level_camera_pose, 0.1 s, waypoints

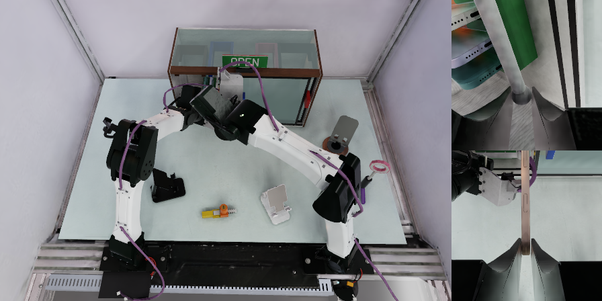R -2 700 517, 4 61 79, 100 -1 -4, 9. L -131 900 720, 26 72 64, -28 69 -67, 19. Camera 955, -2 86 51, 100 2 0
R499675379504561579600499496009 L467725430526572564472569433019

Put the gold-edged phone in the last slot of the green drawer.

R499675380504562579600499495000 L467724414547569554472570435000
